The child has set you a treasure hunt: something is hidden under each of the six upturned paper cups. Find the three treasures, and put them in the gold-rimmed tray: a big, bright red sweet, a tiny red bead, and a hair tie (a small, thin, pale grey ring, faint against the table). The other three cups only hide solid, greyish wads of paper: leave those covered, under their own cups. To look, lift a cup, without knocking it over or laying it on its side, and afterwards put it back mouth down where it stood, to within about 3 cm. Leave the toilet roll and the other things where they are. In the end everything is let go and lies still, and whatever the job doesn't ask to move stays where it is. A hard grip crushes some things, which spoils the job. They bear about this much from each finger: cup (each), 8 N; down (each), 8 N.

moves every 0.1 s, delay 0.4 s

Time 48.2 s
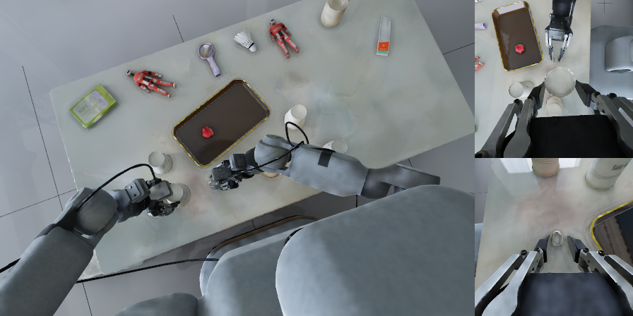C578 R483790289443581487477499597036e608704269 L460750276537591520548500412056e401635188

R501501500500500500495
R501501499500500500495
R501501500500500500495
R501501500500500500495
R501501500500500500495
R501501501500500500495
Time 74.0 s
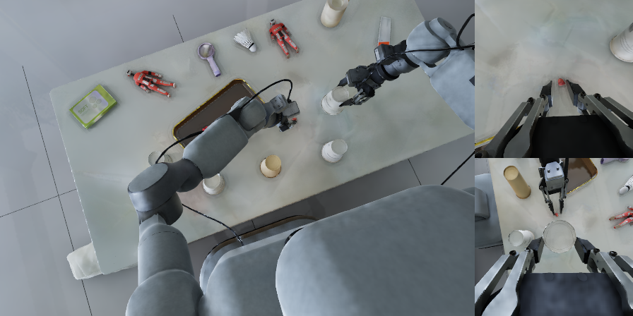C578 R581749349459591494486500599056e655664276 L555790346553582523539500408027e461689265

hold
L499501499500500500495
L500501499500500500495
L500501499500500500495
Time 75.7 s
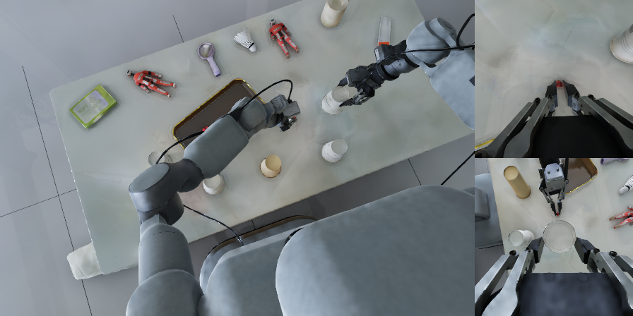C578 R581749349459591494486500599056e655664276 L556790346553581523539501408013e462690265

L501465503
L503455505
L504468505
L504486503
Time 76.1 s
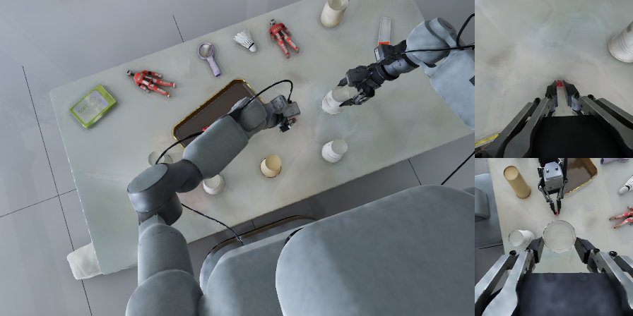C578 R581749349459591494486500599056e655664276 L555788345552582522539500408013e460689265

L501497501
L500499501
hold
hold
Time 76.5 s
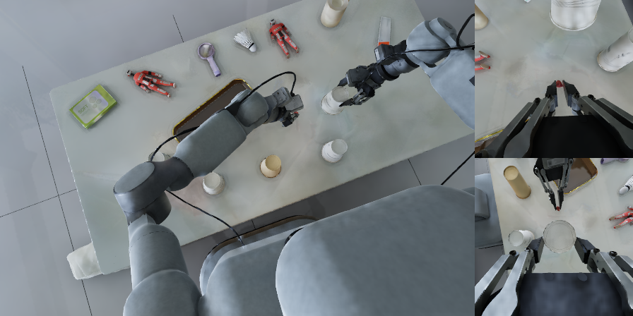C578 R581749349459591494486500599056e655664276 L556777346553581523539501408013e455687265

hold
L485499502
L470499502
L475500503
R493504499e501496504 L478498503
R487508498e498498506 L474496502
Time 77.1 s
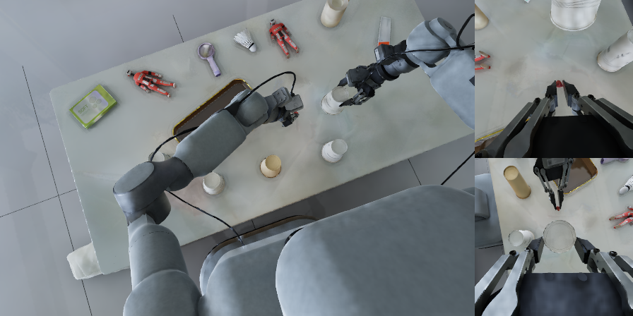C578 R581749349459591494486500599056e655664276 L554777346554581523539500408013e453686265

R486509498 L462499504
R480511498 L462499504
R473515497 L465498503
R471516496 L465498504
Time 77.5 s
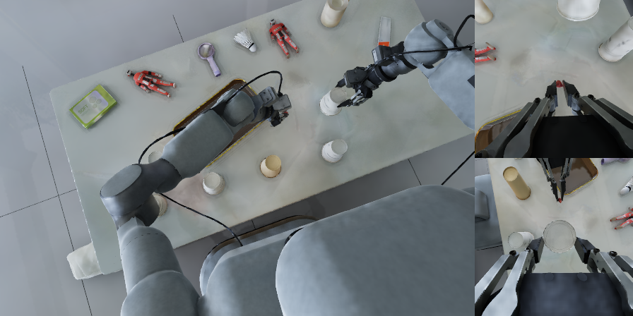C578 R579751348459591494486500599056e654665277 L543777346553581523539500408013e447684263

R471517497 L464500504
R471517497 L463502504
R472517497 L463503503
R476521498 L466510504
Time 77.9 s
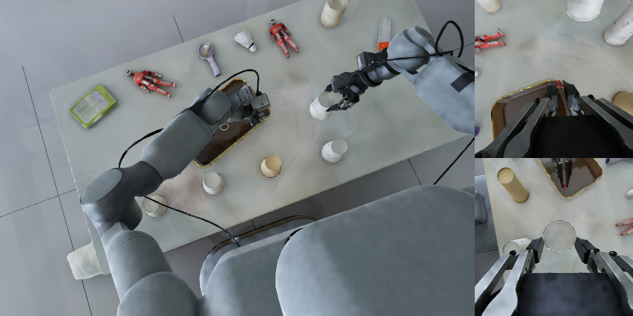C578 R570757347459591494486500599056e650669279 L528777347553581523539501408013e439681260

R479526498 L468518504
R484525498 L471520502
R491523499 L481524500
R497523502 L491528499
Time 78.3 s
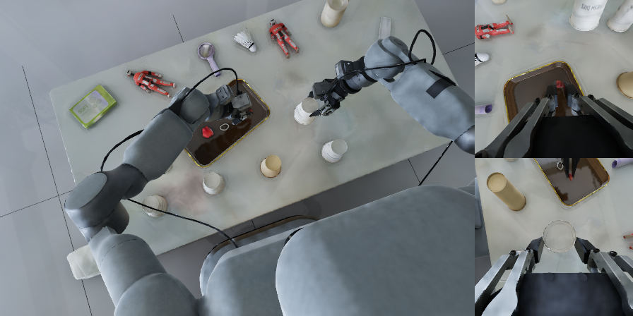C578 R559765345459591494486500599056e644676280 L514779349554581523539501408013e435679258

R499514502500500500514 L497519497499500501514
R499504501500500500511 L498508497499500501514
R499499503501500500507 L499501499500501500510
R499499502
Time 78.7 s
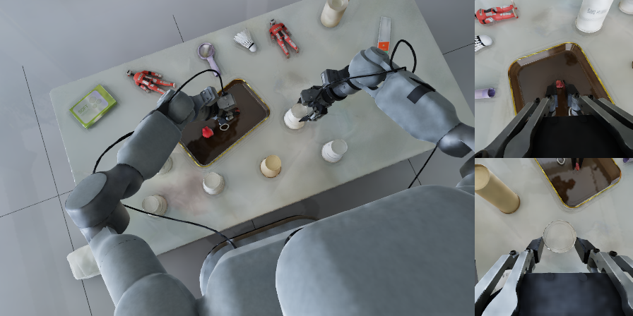C578 R555776345459591494486500599056e639681281 L506787350554581524540501408013e436680258

R499499502
R499499501
hold
R500491501 L500489500
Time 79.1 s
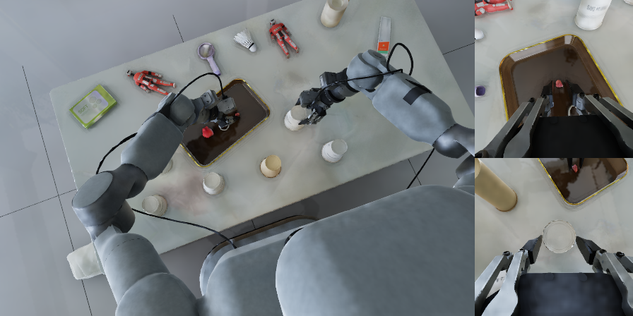C578 R555777344459591494486500599066e639682281 L506789349553581523540501408025e437681259

R500483501 L500477500
R504472501 L493464498
R507465502 L488455496
R514463504500500500535 L480455493501500500540
R519464503500500500535 L476457490501500499540e472486476
R513479503501500500525 L480469490500500499540e481491480
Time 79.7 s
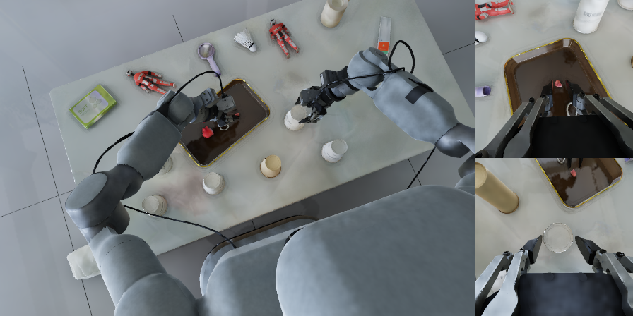C578 R555771344459591494486500599066e641680281 L505782348553582523539500408025e432678256

R505494500500500500508 L487481495500499499540
R500502496 L494488495500500500534
R500501498e503494502 L493490496500500500521
R500501498e503494503 L494491498500500500508
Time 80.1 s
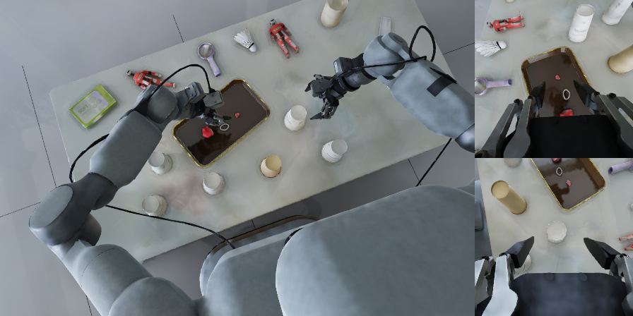C578 R561757347459591495486499599100e646674281 L494766345553582523540501408066e422672250

R502500500 L495493498
L496493498
L495493498
L495493499
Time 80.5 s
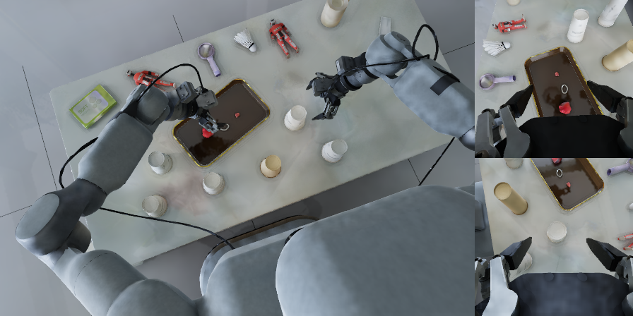C578 R561758345458591494486500599101e647673281 L492763343553582523539501408100e419670247

L496494499
L498497499
hold
hold
